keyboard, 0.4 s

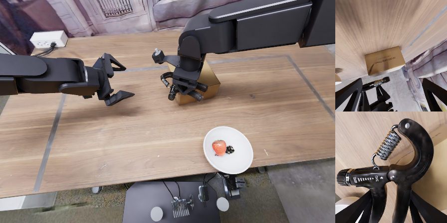R 60 377 308, 0 100 -2, 33 2 94, 52. L -132 373 321, 63 64 45, -33 -30 89, 92. Base. Camera 501, 0 87 49, 100 0 0

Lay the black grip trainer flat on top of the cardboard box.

R> d23 f3 w62 i1 e2 x12
